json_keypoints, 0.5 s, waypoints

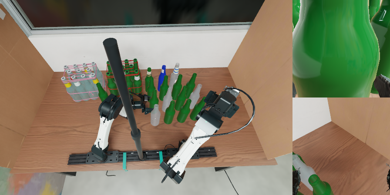R 168 -410 405, 67 -64 -38, -69 -72 0, 91. L 332 -89 107, 3 -100 -1, -100 -3 2, 87. Camera -200 -23 1008, 55 -1 -84, -4 -100 -1
{"right": {"points": [87.4, -333.2, 449.8, 206.3, -369.6, 404.6, 129.4, -450.2, 404.5]}, "left": {"points": [329.1, 31.4, 108.9, 278.6, -90.0, 108.4, 386.0, -87.1, 106.5]}}

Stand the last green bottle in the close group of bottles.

{"right": {"points": [87.4, -333.3, 449.7, 206.1, -369.8, 404.5, 129.8, -450.1, 404.6]}, "left": {"points": [330.2, 92.1, 151.3, 278.6, -30.0, 150.7, 390.9, -25.7, 152.9]}}
